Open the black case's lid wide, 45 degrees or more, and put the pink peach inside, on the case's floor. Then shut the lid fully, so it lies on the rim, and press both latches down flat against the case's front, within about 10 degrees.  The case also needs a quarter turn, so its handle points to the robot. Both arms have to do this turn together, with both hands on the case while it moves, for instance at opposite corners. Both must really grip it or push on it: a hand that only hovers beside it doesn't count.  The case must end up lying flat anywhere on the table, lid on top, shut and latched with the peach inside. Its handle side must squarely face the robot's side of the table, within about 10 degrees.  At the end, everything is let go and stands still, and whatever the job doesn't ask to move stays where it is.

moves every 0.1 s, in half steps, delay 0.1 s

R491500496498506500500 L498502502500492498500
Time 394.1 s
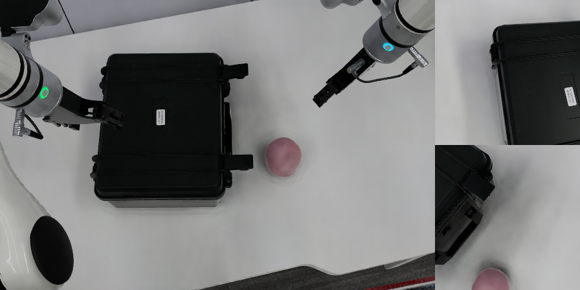C568 R550669345476597505575515565062e574591288 L458654323519596519598482492061e461596264

R481502491498512502500 L495504505500486498500
R453504477495526503500 L490510512499468496500
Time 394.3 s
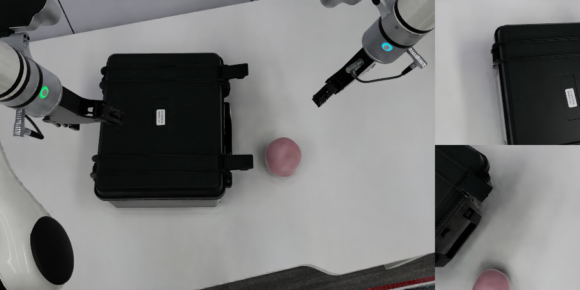C568 R549669345476597506578515561062e573592287 L458655324519596520598481497061e461596264

R435508466491540504500 L487516518499454492500
R409512451486550508500 L484520522500440490500
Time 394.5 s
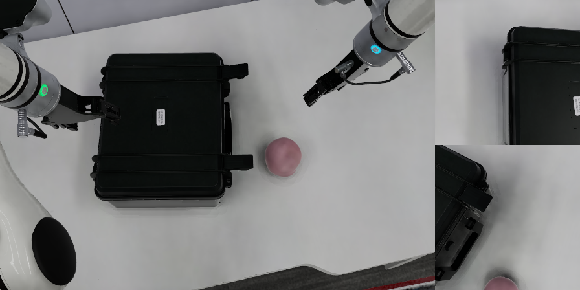C568 R545669343476597507584517551062e571595285 L457655325518596522597479509061e462596263

R398512447484558507500 L480524523500430490500
R401510450487550506500 L479524525500428490500e508514487
